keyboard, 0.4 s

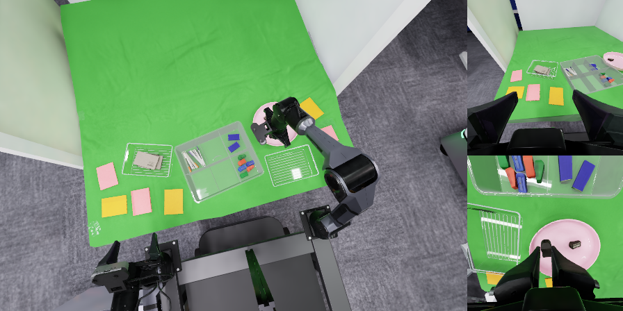R 158 782 266, 1 100 -2, -44 2 90, 19. L -283 632 -107, -18 52 84, 98 3 19, 100. Camera 884, 0 97 22, 100 0 0

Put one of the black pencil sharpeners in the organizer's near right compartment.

R> a52 f2 s96 e2 x15
